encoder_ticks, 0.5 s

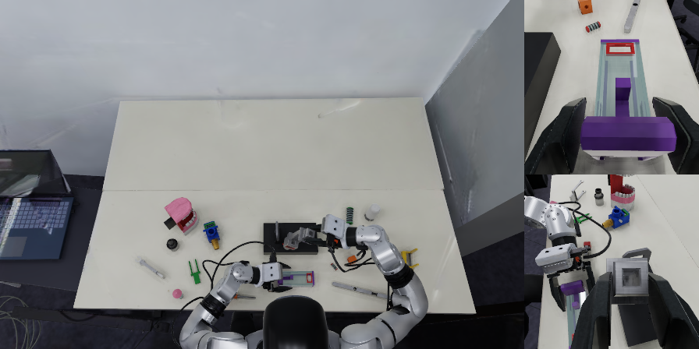R joints -43 -58 9 -19 48 53 56, 282 -65 204, 20 86 -46, 97 -23 -2, 24. L joints -17 36 -31 -15 -10 19 -55, 203 -11 32, 0 -88 -47, -100 0 0, 53. Camera -9 57 1138, 45 0 -89, -2 -100 -1
1557,1387,2148,1837,2595,2646,2687,24,1852,2462,1696,1875,1931,2262,1419,53

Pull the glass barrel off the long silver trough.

1744,1561,2067,1745,2629,2625,2439,0,1802,2516,1874,1619,1745,2584,1434,54
